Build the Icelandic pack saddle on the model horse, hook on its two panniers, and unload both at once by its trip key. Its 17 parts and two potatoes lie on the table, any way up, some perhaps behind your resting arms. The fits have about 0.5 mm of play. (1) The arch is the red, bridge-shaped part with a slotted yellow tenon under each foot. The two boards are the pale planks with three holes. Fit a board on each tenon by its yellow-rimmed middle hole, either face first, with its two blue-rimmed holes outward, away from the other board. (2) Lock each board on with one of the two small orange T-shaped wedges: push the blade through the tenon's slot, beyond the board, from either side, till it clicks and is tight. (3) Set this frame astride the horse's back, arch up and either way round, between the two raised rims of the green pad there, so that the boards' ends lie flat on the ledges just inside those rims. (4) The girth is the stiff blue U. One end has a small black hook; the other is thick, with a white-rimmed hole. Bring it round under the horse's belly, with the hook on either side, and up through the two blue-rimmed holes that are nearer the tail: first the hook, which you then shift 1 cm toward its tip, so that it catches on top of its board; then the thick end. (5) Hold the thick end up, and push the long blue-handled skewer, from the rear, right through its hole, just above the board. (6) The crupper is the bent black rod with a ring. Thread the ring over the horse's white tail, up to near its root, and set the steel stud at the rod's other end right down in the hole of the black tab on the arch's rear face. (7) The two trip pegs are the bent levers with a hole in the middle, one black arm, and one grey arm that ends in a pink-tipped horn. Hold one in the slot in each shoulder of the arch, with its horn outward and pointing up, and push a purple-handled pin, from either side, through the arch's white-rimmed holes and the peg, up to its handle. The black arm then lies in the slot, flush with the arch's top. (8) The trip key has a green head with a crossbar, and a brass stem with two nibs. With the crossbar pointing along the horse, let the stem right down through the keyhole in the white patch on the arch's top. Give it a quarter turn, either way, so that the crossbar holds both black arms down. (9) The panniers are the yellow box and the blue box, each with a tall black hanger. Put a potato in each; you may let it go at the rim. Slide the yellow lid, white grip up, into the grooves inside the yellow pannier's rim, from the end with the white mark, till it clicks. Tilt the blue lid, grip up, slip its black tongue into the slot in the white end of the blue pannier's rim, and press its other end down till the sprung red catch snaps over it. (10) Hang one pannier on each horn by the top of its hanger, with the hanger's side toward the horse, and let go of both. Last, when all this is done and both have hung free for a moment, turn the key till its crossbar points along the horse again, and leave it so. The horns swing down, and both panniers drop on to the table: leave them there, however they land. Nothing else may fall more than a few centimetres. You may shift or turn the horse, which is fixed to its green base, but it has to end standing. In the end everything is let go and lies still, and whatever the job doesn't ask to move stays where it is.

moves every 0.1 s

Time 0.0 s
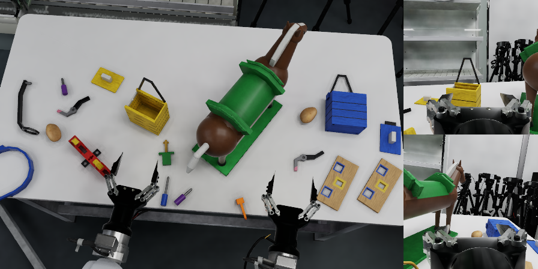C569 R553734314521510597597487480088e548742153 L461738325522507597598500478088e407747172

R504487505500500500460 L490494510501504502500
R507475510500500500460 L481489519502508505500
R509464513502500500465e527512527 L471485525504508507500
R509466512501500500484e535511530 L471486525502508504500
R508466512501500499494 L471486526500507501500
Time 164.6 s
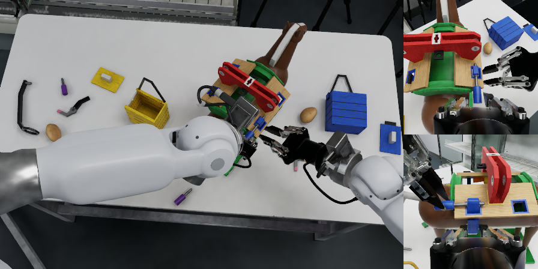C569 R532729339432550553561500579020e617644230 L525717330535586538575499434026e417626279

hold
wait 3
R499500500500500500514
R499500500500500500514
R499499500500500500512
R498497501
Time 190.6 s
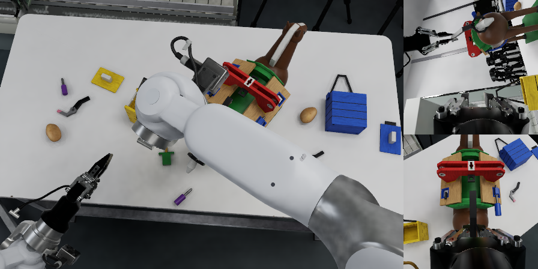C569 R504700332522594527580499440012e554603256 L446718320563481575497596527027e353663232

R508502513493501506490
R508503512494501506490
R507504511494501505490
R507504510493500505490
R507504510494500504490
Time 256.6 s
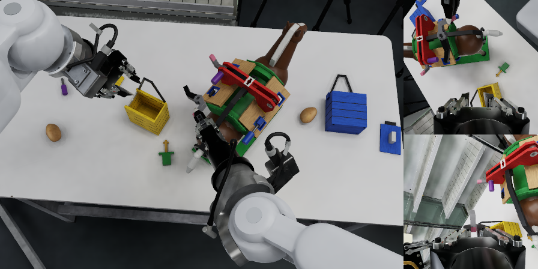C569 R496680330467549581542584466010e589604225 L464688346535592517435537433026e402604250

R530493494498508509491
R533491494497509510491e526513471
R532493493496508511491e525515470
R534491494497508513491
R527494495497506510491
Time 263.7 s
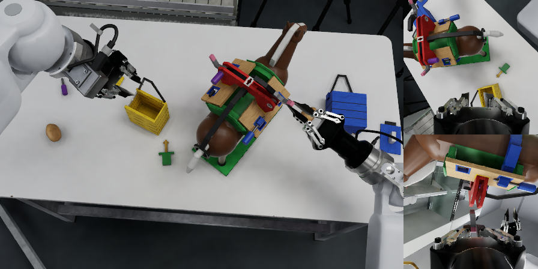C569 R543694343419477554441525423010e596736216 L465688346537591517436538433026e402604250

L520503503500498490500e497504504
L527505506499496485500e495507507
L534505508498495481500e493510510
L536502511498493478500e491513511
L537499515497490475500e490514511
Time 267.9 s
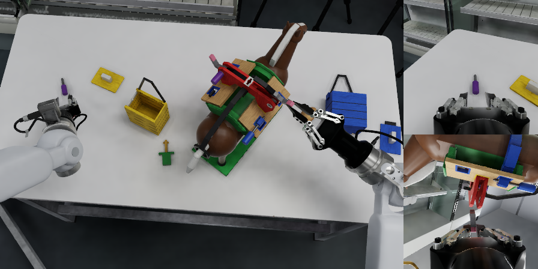C569 R543694343419477554441525423010e596736216 L398763377476560576595499532032e380651271

L499503503
hold
hold
hold
L498506507
L496511512
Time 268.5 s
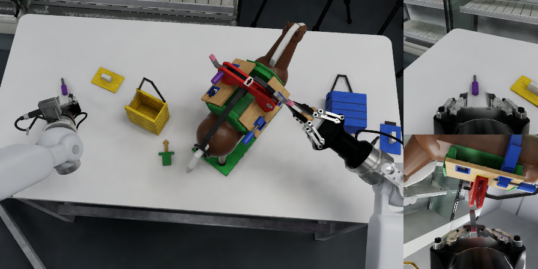C569 R543694343419477554441525423010e596736216 L398765380476561576595499531032e381652272

L495511513
L497506507
L497505506
L497506507
L497506507
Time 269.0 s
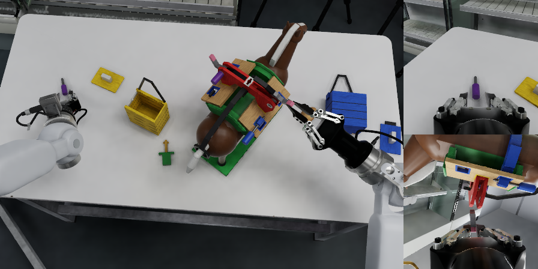C569 R543694343419477554441525423010e596736216 L396769384476561576595499532032e383656274

L498505506
L498504505
L498504504
L498504505
L498504504
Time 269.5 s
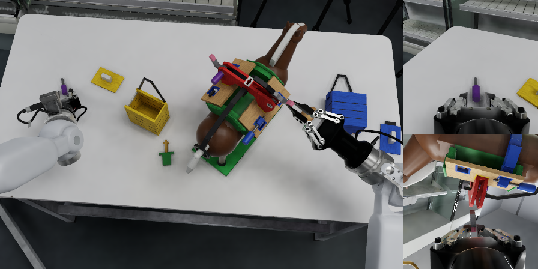C569 R543694343419477554441525423010e596736216 L395771386476561576595499532032e384658276

L499502502499500501468
L500501500499500500468
L500500500500500500479
L499499500500500500486
L499499500500500500486
L499499500500500500486
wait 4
L500490500
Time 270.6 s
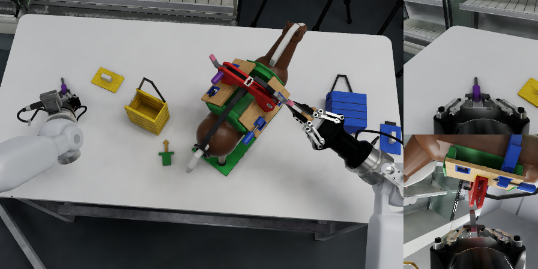C569 R543694343419477554441525423010e596736216 L395770386476561575595499531014e384657276

L500480500
L500473501
L501473501
L515471495
L529468489501501500490
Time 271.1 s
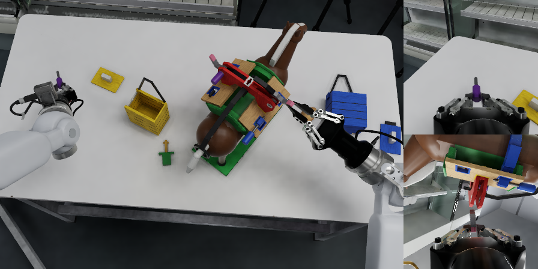C569 R543694343419477554441525423010e596736216 L398757385475561575595500532014e382649272

L543467486501504499490
L546466485501505499490
L547466484501505500490
L548467484501505500490
L548467484501505499490
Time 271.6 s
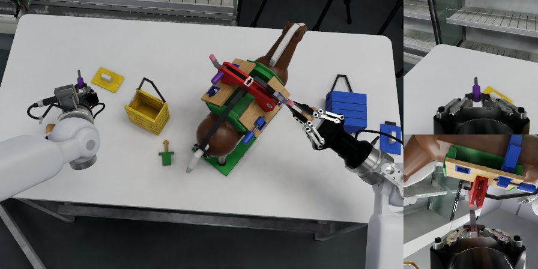C569 R543694343419477554441525423010e596736216 L419741376480560577597499525014e384638269

L548467484501505499490
L548467484501506500490
L548468483501507500490
L548469482501507500490
L548470482501507500490
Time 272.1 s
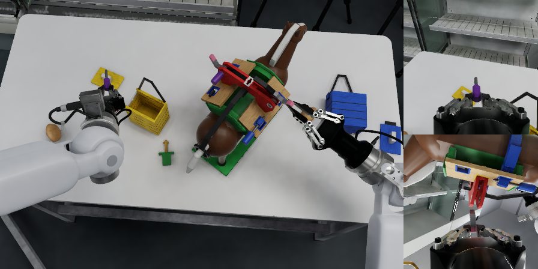C569 R543694343419477554441525423010e596736216 L441725367488559580599498515014e388630266

L542475485501507500490e503494498
L536479487501506500490e500498498
L532482488501506499490
L521490492500504499490
L520489492500504500490
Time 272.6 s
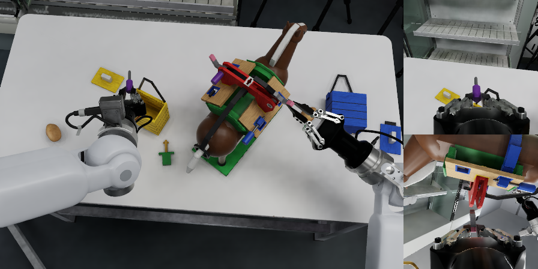C569 R543694343419477554441525423010e596736216 L456716361496558581600498506014e389627265

L527486489501505500490
L534481488502506500490e503498501
L521489492501504500490e499504502
L522490491500505500490
L525488489500506500490
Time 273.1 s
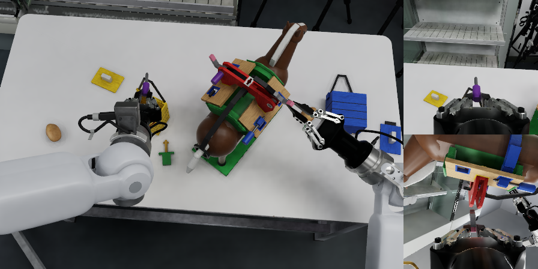C569 R543694343419477554441525423010e596736216 L467710356503557582600498498014e390626266

L533483487501507499490
L521489492501504500490
L522490491501505500490e501503503
L527488488501507500490e500504504
L533486485501508499490
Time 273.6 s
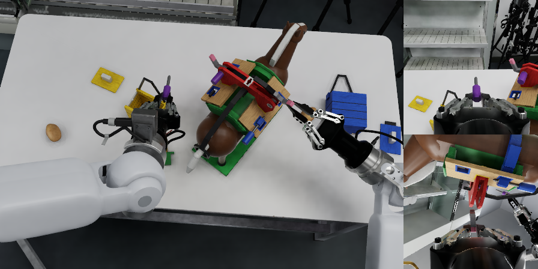C569 R543694343419477554441525423010e596736216 L480703350512556582599497487014e392625266

L520491491501505500490
L521492491501506500490
L528490488501508500490
L535487485501509500490e505502505
L522492490501506500490e502506506
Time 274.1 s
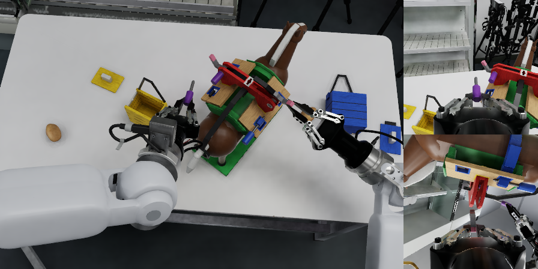C569 R543694343419477554441525423010e596736216 L492698345522554581597498476014e395624267

L522495490501506500490
L528495486501509500490
L536492483501511500490
L521494490501506500490
L522497490501508499490e502504505
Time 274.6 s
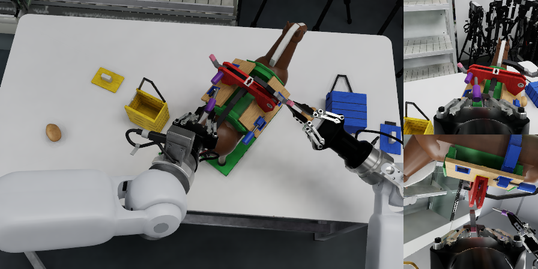C569 R543694343419477554441525423010e596736216 L504695339533553579593498463014e397624269

L529500486501511499490e503506506
L533502483501512500490
L533509485502512500490
L531517486502512500490
L526522487501511500490
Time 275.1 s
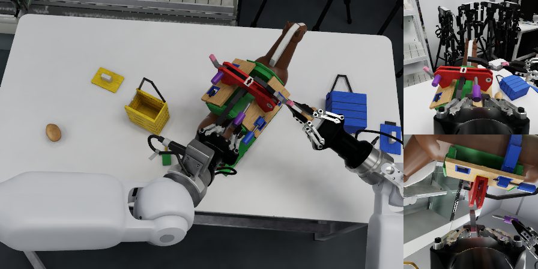C569 R543694343419477554441525423010e596736216 L520698332549549572583499444014e400626272

L515514492500507500490
L510514498499504500490
L511515502500503500490
L510517503500502500490
L508512502
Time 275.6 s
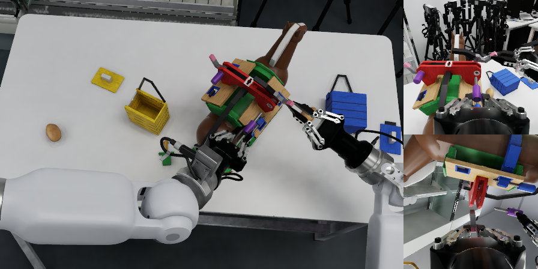C569 R543694343419477554441525423010e596736216 L525705331554549568579499438014e403629276

L506507504
L506504507
L505503508
L505502507
L505502506
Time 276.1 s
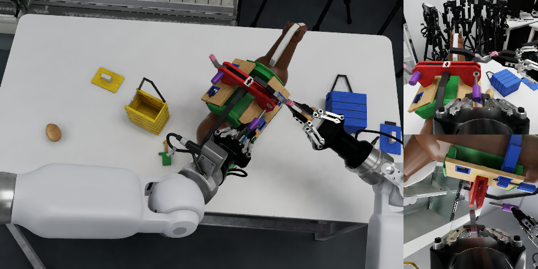C569 R543694343419477554441525423010e596736216 L528707334554549568579499438014e406631278

L505503506
L504503505
L502502502
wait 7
R501502500
R501504500
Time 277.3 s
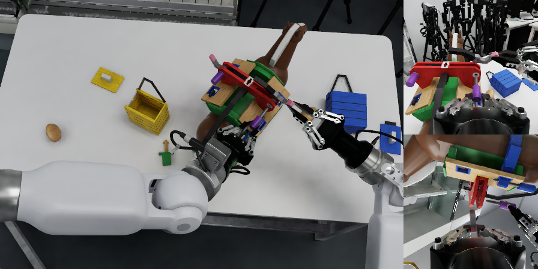C569 R543694343419477554441525423010e596736216 L529708335554549568579499438014e407631279

R501506500500501499491
R500506500
R500502499
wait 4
R499502500
R499502499
R499502498
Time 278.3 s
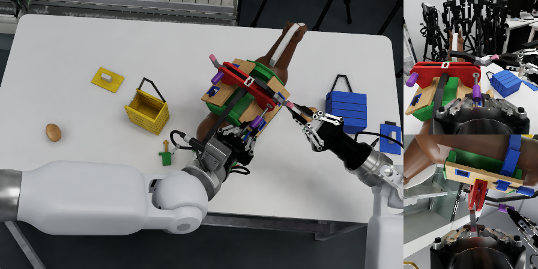C569 R543696343420478555441526424010e595736215 L529708335554549568579499438014e407631279

R498502498
R498502498
R498502498
R499500499499500502491
R499500500498500502491
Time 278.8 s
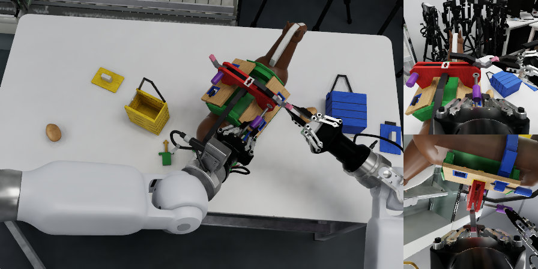C569 R543697342420478556440524424010e595737214 L529708335554549568579499438014e407631279

R500501500497500502491
R500500500497499502491
R500501500497500503491
R500501501496500503491
R500501501496500503491
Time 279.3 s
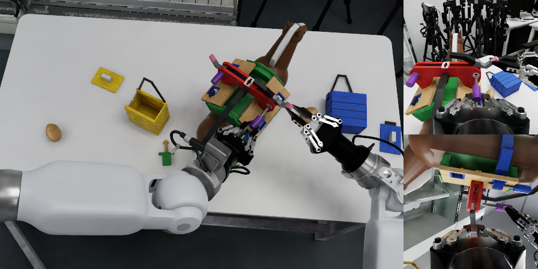C569 R543697342421477557439518422010e595737213 L529708335554549568579499438015e407631279

R500500500497500502491
R500500500497500503491
R500501500496500503491
R500501501496500503491
R500500501496500503491
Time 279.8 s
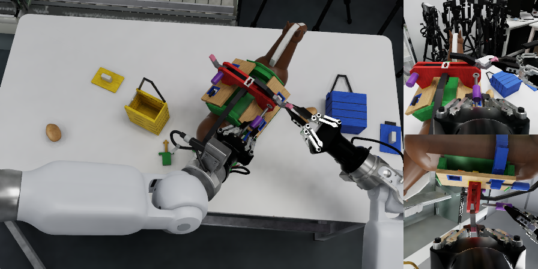C569 R543697343422477558439510422010e594738212 L529708335554549568579499438015e407631279

R501500501496500503491
R501500500496500503491
R501499501496500504491
R501498501496500504491
hold
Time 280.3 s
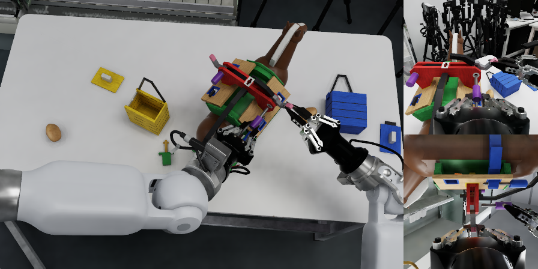C569 R543698343423477559439502421010e594738212 L529708335554549568579499438015e407631279

R501498500
R500498500
R500498500
hold
hold
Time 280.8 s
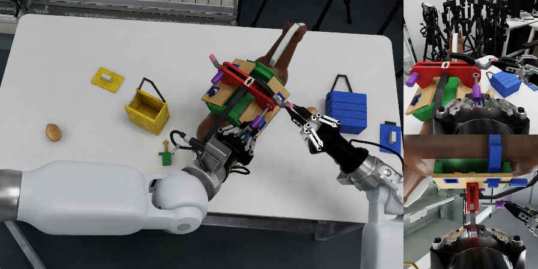C569 R543698343423477559439501421010e594738211 L529708335554549568579499438015e407631279

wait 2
R500504500500500499491
R500507500499500498491
R500506500
R500507500
R500509500499500498491
R500509500
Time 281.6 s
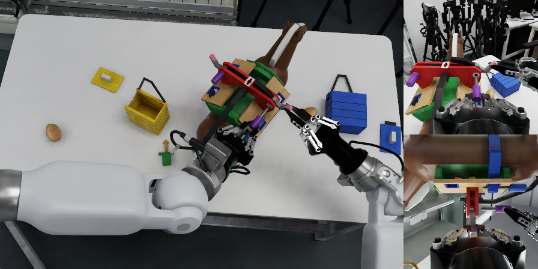C569 R544700343423479560438502421010e594738211 L529708335554549568579499438015e407631279

R500507501498500498491
R499508501498500498491
R500505500
R500503500
hold
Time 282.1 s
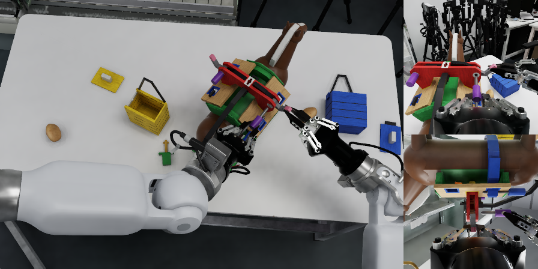C569 R543702343422482560438501421010e595737210 L529708335554549568579499438015e407631279

hold
hold
R500502500
R499502500
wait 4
L502499503500501500490
L504499505500502499490
L503500506
L501501505
L501501506
